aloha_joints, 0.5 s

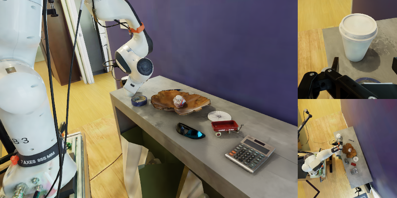R joints 24 21 12 -133 106 137 28, 398 439 114, 0 85 -53, 100 1 1, 88. Camera 193 -520 501, 26 85 -45, 94 -34 -9
[0.413, 0.363, 0.205, -2.317, 1.843, 2.391, 0.493, 1.00]

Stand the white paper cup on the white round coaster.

[0.411, 0.396, 0.212, -2.295, 1.852, 2.368, 0.487, 1.00]
